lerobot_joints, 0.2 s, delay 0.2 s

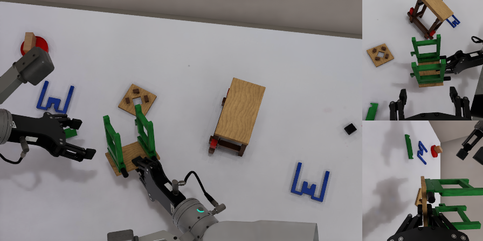R joints 71 25 -113 -109 10 37 -17, 407 154 97, 60 69 -41, 46 13 88, 7. L joints -43 76 46 -92 -53 40 -62, 418 250 173, 19 -72 -67, -73 -56 39, 72. Camera 188 36 993, 33 5 -94, 16 -99 0
{"right_j1.pos": 70.7, "right_j2.pos": 24.9, "right_j3.pos": -112.6, "right_j4.pos": -108.5, "right_j5.pos": 10.1, "right_j6.pos": 37.4, "right_j7.pos": -17.0, "right_grip.pos": 10, "left_j1.pos": -42.7, "left_j2.pos": 76.1, "left_j3.pos": 46.5, "left_j4.pos": -91.9, "left_j5.pos": -53.1, "left_j6.pos": 40.1, "left_j7.pos": -61.8, "left_grip.pos": 99}

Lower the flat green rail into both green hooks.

{"right_j1.pos": 67.2, "right_j2.pos": 35.2, "right_j3.pos": -102.6, "right_j4.pos": -112.7, "right_j5.pos": 27.6, "right_j6.pos": 25.6, "right_j7.pos": -10.9, "right_grip.pos": 0, "left_j1.pos": -55.5, "left_j2.pos": 66.6, "left_j3.pos": 57.2, "left_j4.pos": -82.8, "left_j5.pos": -17.2, "left_j6.pos": 37.5, "left_j7.pos": -73.7, "left_grip.pos": 100}
